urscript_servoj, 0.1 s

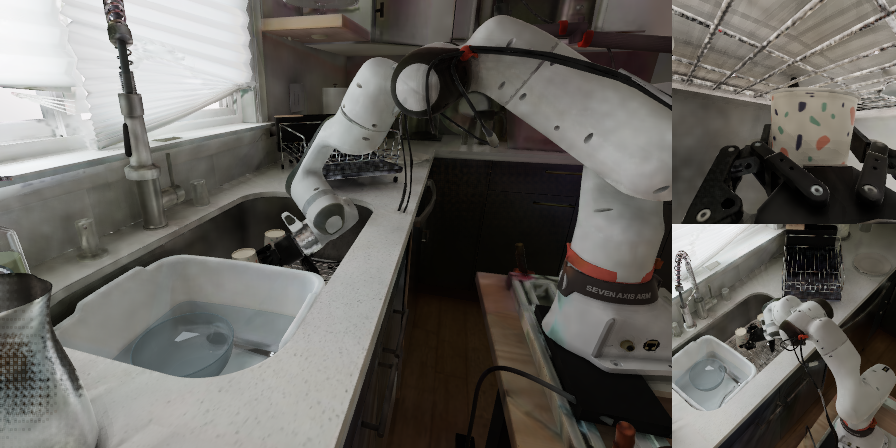R joints -8 55 -10 -94 115 127 -149, 740 -84 -167, 73 50 -47, -58 81 -3, 79. Camera 296 625 305, 25 -90 -37, -96 -26 0
servoj([-0.1396, 0.9673, -0.1750, -1.6427, 2.0074, 2.2214, -2.5919])
rq_move(15)

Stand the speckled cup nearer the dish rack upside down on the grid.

servoj([-0.1387, 0.9653, -0.1751, -1.6450, 2.0082, 2.2238, -2.5914])
rq_move(16)
